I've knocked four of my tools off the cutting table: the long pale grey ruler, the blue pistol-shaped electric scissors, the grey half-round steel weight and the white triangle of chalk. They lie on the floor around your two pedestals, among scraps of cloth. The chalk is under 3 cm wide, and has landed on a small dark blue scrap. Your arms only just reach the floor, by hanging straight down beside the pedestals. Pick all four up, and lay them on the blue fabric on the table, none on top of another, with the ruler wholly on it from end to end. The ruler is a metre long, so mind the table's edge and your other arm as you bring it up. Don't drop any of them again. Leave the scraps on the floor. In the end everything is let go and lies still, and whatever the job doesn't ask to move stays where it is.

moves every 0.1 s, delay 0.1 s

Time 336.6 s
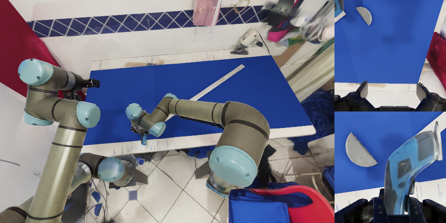C563 R455735345501600500599499487035 L399649362496587549400501490087

R504530603500511500490
R511528589500509501490
R513529593500510500490
R508515540500505500490
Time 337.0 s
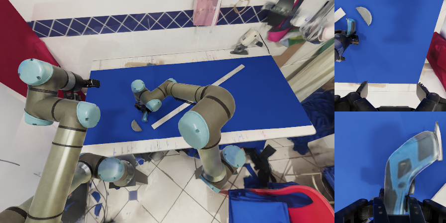C563 R457746381500600500596500474035 L399649362496587549400501490087

R502504510
hold
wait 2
R500506500
R500512500
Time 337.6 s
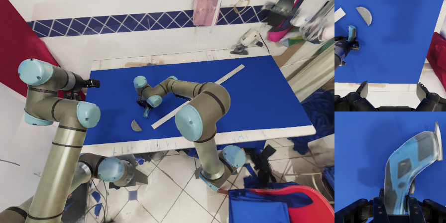C563 R457747383500600500596500472035 L399649362496587549400501490087

R500516500
R501512500
R500508500
R500504500500500500518
